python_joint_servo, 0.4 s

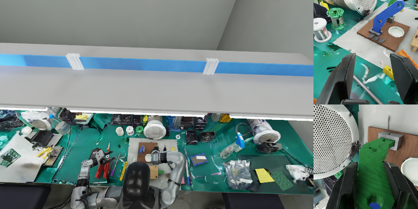R joints -114 -43 96 -24 -94 -67 37, 316 -53 122, 68 3 -74, -74 -2 -68, 27. L joints 20 74 28 1 -58 2 -67, 236 252 156, 55 -75 -37, -81 -59 0, 42. Camera -48 -66 1090, 64 3 -76, 7 -100 2
right.servo_j([-1.988, -0.749, 1.670, -0.415, -1.640, -1.167, 0.645])
right.gripper.move(0.027)
left.servo_j([0.342, 1.294, 0.483, 0.020, -1.008, 0.027, -1.163])
left.gripper.move(0.042)

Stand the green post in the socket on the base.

right.servo_j([-1.979, -0.745, 1.689, -0.410, -1.653, -1.146, 0.649])
right.gripper.move(0.000)
left.gripper.move(0.043)
